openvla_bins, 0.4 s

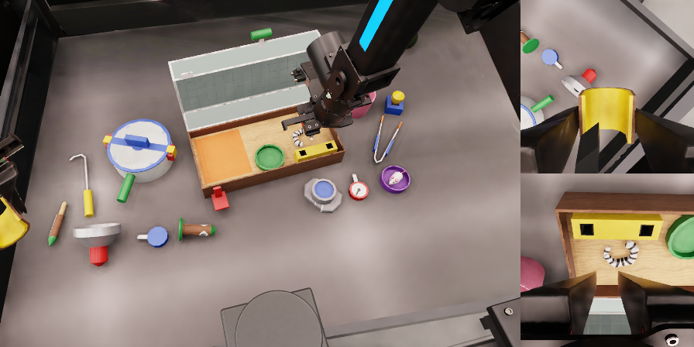R 113 -96 770, -11 17 98, -95 27 -16, 21. L -332 61 485, 13 58 80, -69 63 -35, 50. Camera 713, 0 -48 -88

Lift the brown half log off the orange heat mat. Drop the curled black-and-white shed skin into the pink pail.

128 128 128 128 128 128 67 122 128 124 128 126 127 22
